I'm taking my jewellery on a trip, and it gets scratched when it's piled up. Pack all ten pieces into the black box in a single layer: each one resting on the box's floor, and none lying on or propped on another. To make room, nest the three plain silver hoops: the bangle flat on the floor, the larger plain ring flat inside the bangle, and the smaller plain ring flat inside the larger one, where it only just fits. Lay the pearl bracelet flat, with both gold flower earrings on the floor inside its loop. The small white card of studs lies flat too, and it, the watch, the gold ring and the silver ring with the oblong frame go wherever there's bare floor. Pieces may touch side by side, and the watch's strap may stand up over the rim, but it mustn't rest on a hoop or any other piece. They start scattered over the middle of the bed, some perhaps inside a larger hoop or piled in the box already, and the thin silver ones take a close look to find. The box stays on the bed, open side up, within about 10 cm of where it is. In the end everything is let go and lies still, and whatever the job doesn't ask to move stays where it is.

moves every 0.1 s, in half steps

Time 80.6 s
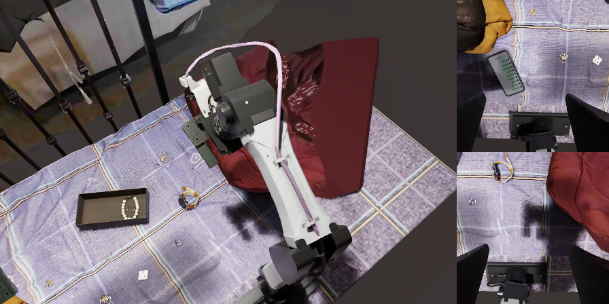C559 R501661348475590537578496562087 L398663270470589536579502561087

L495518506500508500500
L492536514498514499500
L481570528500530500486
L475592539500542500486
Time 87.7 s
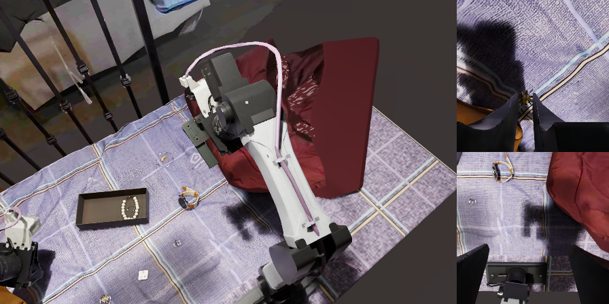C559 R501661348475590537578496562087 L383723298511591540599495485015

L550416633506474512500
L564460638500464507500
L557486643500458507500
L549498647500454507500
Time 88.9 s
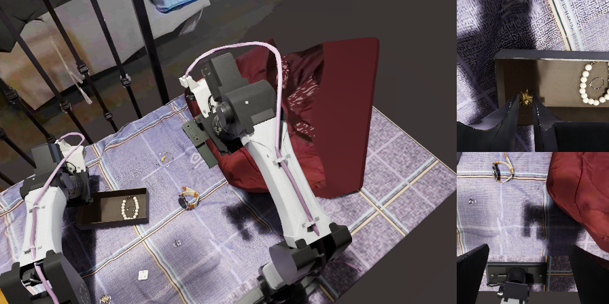C559 R501661348475590537578496562087 L402726344493591542599501513015

L494496498501494506500
L494496498501494506500
L494496498501494506500
L495496496499494504500
L495496496499494504500
L494496498501496506500
L494496498501496506500
L495496496499496504500
L495496496499496504500
L494496498501494506500
L494496498501494506500
L494510498498496503500
L492522501496496502500
L493532502496494502500
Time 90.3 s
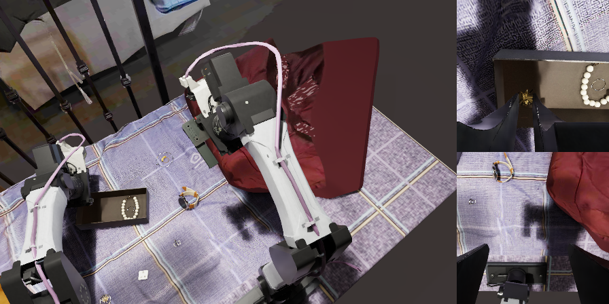C559 R501661348475590537578496562087 L402728344494591540599501514015

L492532507497494500500
L490522510500492503500
L489520512502492504500
L490518510502494504500
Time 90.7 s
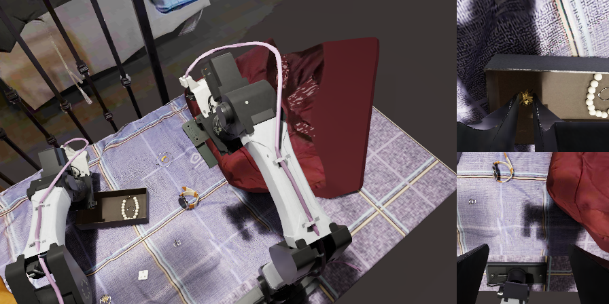C559 R501661348475590537578496562087 L402734344495592539599500515015

L491522506500494503500
L492524504498494503500
L492524504498494503500
L490520503498494503500
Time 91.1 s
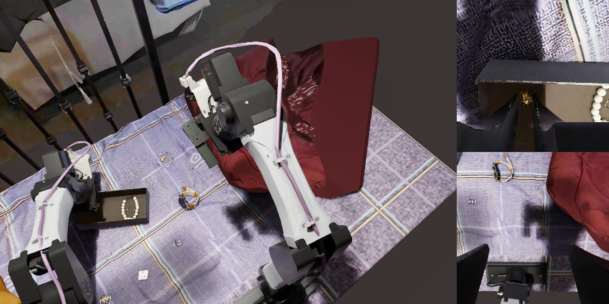C559 R501661348475590537578496562087 L402739344495593536599499515015

L490512503499496504500
L492514504499496504500
L492526501498496503500
L492512504499496504500
L490498507504496505500
L490500507504496505500
L490500507502496504500
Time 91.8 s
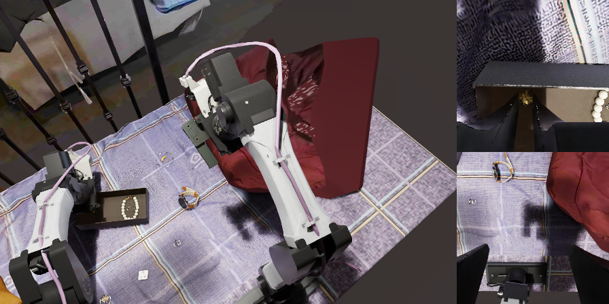C559 R501661348475590537578496562087 L402740344495593536599499515014

L491500506502496504500
L492500504501496506500
L493500502501496506500
L490500503501496506500
L492500501499496504500
L492500501499496504500
L490500503501496506500
L492500504501496506500
L492500501499496504500
L492500501499496504500
L492500504501496506500
L490500503501496506514
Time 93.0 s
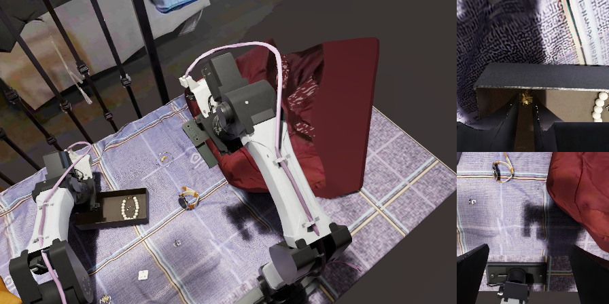C559 R501661348475590537578496562087 L402740344495593537599499515016

L490498503501496506508
L490498503501496506500
L489498502501494506500
L484452515508494509500
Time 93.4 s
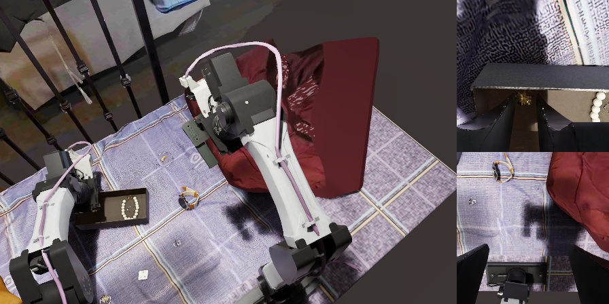C559 R501661348475590537578496562087 L403740344496593537599498515023

L478406529518496513500
L480368527520496513500
L480340523520496513500
R488512489500494500500 L484324511520494513500
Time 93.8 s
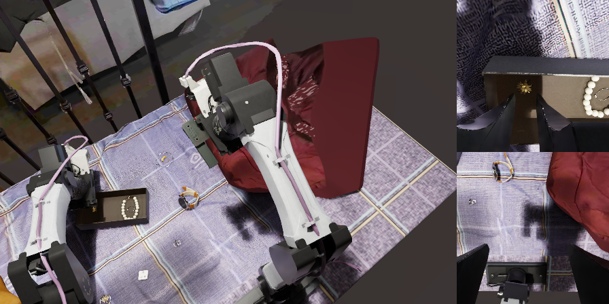C559 R500661348476590537578496562087 L403732345496593536599498515023

R475524476497488500500 L486314509522494514500
R452548454496476502492 L491334466516488512500
R433558432496466505492 L494360428511482508500
R419568414494458505488 L500400380505474506500
